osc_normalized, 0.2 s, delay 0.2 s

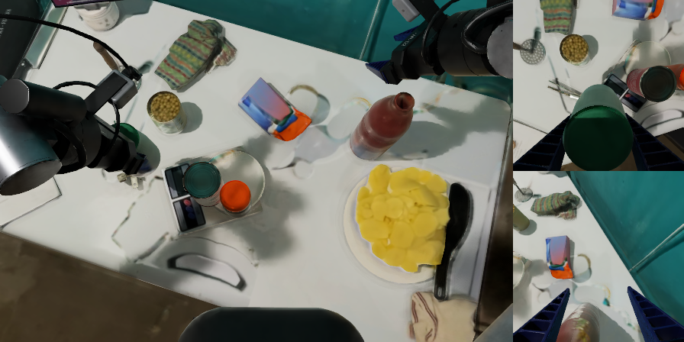R 556 -241 259, 44 44 -78, 71 -71 0, 76. L 387 210 236, 27 -20 -94, -58 -82 0, 67. Camera 183 -14 910, 23 0 -97, 0 -100 0

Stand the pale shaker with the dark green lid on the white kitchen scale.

[0.000, 0.000, 0.000, 0.000, 0.000, 0.000, -0.50, 0.034, -0.114, 0.047, -0.004, -0.003, -0.007, 0.50]
